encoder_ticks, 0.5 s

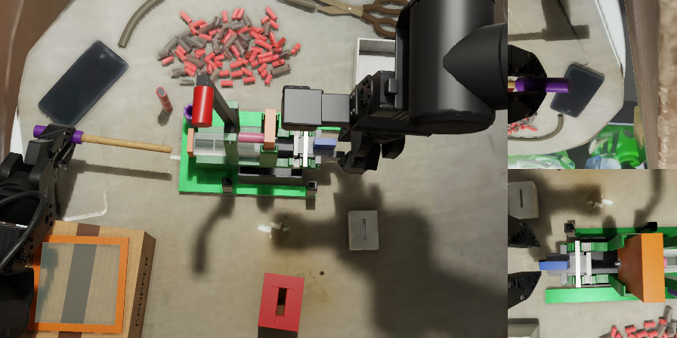R joints -108 -43 134 -116 -79 46 5, 367 -177 98, 2 12 -99, 97 -24 -1, 30. L joints 9 21 -3 -113 112 12 54, 461 212 90, 64 -25 -73, 68 -27 68, 18. Camera 176 -3 1005, 20 -4 -98, -20 -98 0
816,1564,3576,726,1153,2574,2106,30,2154,2289,2018,762,3319,2186,2663,18

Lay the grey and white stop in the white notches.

797,1569,3561,715,1128,2592,2098,30,2140,2270,1992,765,3318,2126,2693,0
